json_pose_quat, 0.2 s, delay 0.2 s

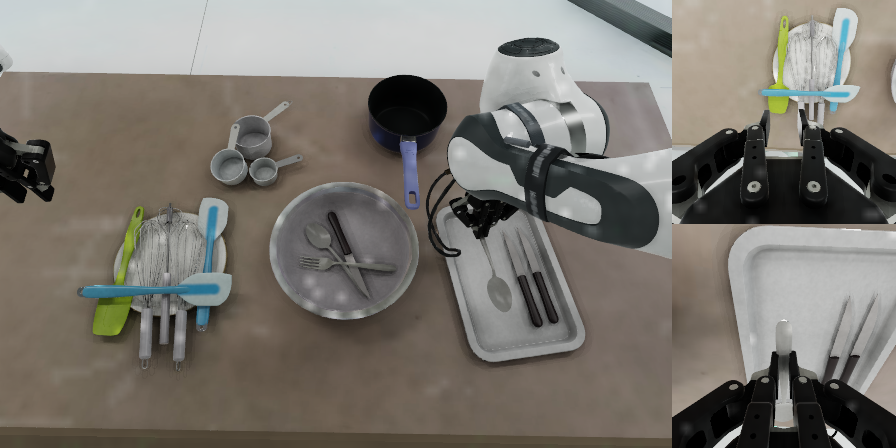R 486 -259 90, -25 -9 -97, 20 -98 4, 11. L 417 395 311, 0 0 -100, 7 -100 0, 33. Camera 143 -4 790, 45 1 -89, 3 -100 0
{"right": {"position": [0.486, -0.259, 0.090], "rotation": [0.032, 0.986, 0.099, -0.128], "gripper": 0.011}, "left": {"position": [0.417, 0.395, 0.311], "rotation": [0.001, 0.999, 0.035, 0.000], "gripper": 0.033}}

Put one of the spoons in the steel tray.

{"right": {"position": [0.475, -0.251, 0.091], "rotation": [0.010, 0.988, 0.082, -0.133], "gripper": 0.000}, "left": {"rotation": [0.000, 0.999, 0.035, -0.001]}}
